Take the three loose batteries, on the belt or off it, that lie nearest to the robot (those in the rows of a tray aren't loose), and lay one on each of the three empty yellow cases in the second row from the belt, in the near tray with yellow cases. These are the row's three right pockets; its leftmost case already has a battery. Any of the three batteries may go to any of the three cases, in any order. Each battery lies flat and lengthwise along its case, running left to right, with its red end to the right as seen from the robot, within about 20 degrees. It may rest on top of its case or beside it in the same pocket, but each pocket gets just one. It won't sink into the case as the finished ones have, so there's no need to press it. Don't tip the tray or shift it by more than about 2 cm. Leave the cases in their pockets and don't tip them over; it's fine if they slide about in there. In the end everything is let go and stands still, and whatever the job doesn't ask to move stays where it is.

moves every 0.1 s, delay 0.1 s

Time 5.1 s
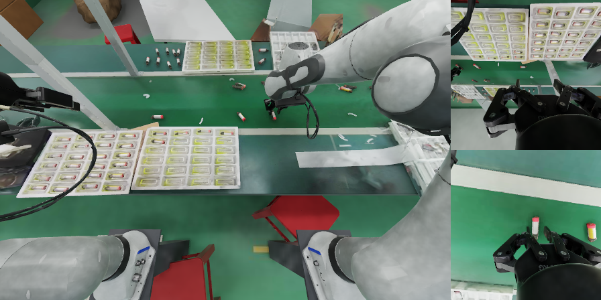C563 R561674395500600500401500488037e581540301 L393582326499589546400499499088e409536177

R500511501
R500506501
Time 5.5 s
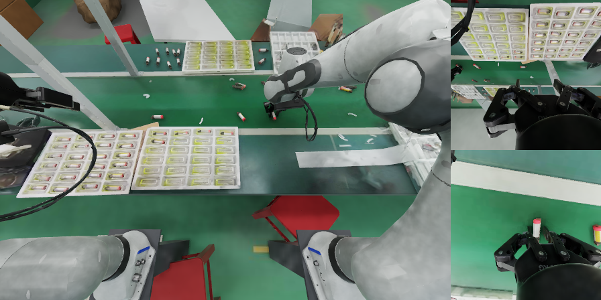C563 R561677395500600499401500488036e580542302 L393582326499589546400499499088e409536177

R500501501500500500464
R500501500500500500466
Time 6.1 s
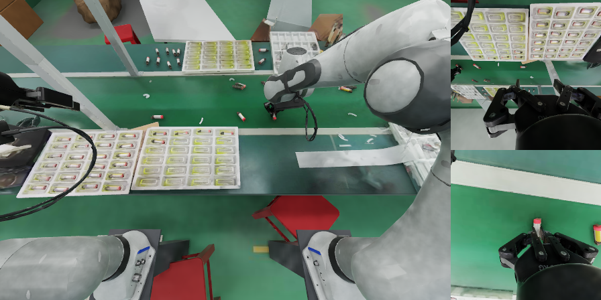C563 R561676396500600500401500488014e580541301 L393582326499589546400499499088e409536177

R495468495500489500490
R486471489500486500490
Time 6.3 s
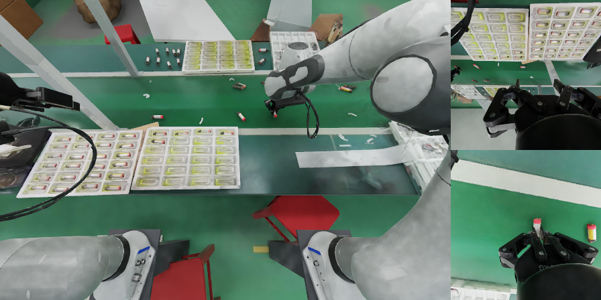C563 R560669396500600500402501479014e581538299 L393582326499589546400499499088e409536177

R481479485499485500490
R475489482499484500490
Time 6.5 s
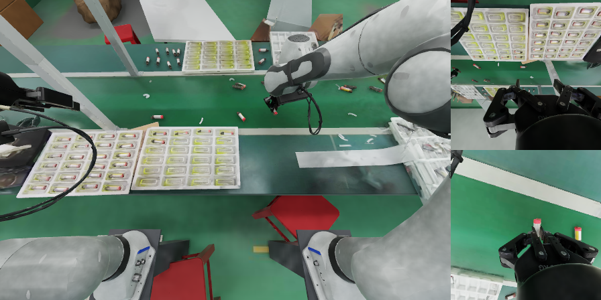C563 R554664392501600500406501465014e580534295 L393582326499589546400499499088e409536177

R474493482500484500490
R473497481500485501490
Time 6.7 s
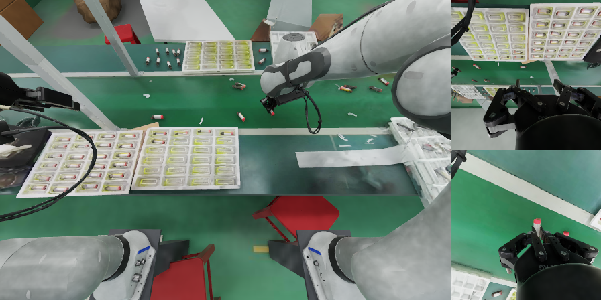C563 R550663389501600500410501457014e579533294 L393582326499589546400499499088e409536177

R473499481500485501490
R474499482500484500490
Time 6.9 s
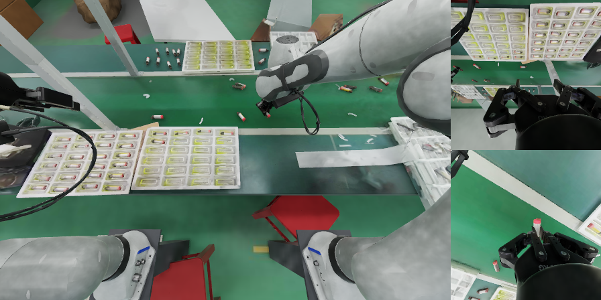C563 R544663385500600500415500447014e578532292 L393582326499589546400499499088e409536177

R473499482500484500490
R472499482500484500490
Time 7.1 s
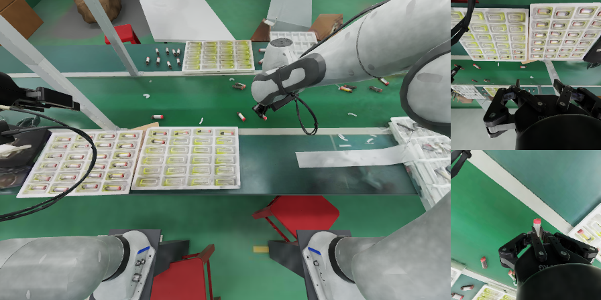C563 R538662381500600500423500437014e577531291 L393582326499589546400499499088e409536177

R473499482500484500490
R473500482500485500490
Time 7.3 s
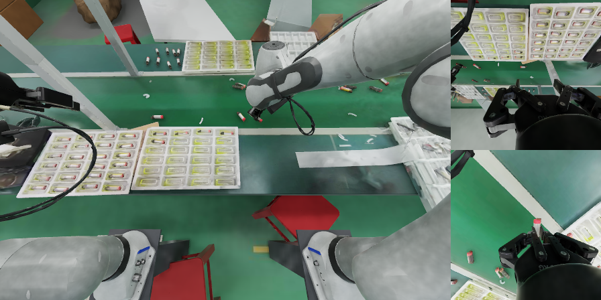C563 R533662378501600500431500428014e576530290 L393582326499589546400499499088e409536177

R473499482500485500490
R474499482500484500490
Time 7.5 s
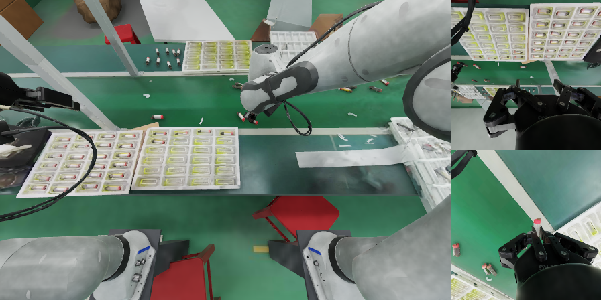C563 R526663374501600499440500420014e575530289 L393582326499589546400499499088e409536177

R474499482500484501490
R473499482500485501490
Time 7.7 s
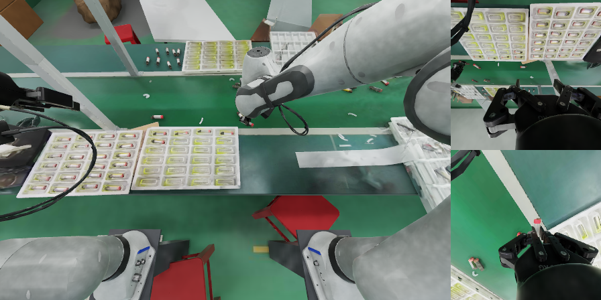C563 R519662369500600499452500412014e573529288 L393582326499589546400499499088e409536177

R473499483500485500490
R473499482500484500490
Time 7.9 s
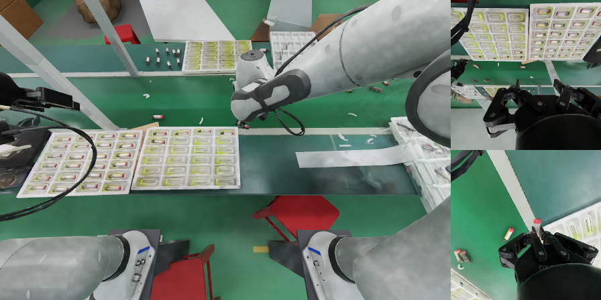C563 R515662367500600500460500408014e572529288 L393582326499589546400499499088e409536177

R472500482500484500490
R475500483500485500490
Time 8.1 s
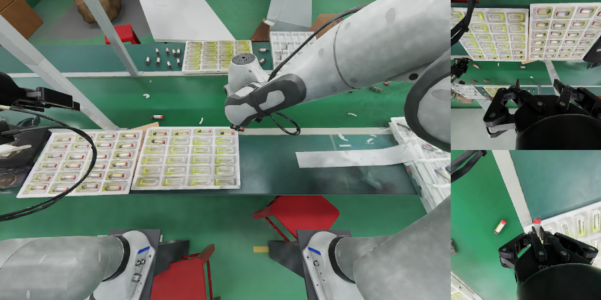C563 R509662362500600500472500404014e570529287 L393582326499589546400499499088e409536177

R477501485500487500490
R484501490500491500490
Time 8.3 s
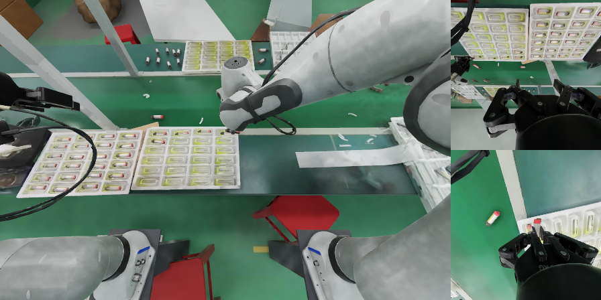C563 R503662358500600500483500401014e569530287 L393582326499589546400499499088e409536177

R488504493500492500490
R489505495500492500490
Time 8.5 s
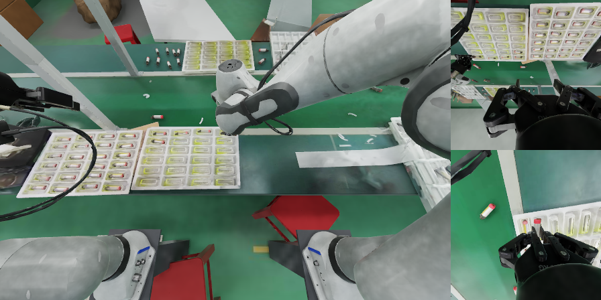C563 R502663357501600500488500401014e568530287 L393582326499589546400499499088e409536177

R488506494500494500490
R491504495500495500490
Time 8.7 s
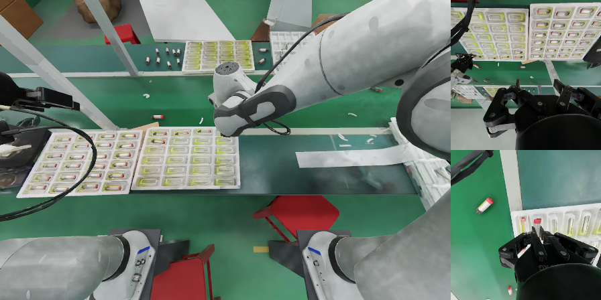C563 R499664356501600500493500400014e567531288 L393582326499589546400499499088e409536177

R494503496500495500490
R496503498500497501490
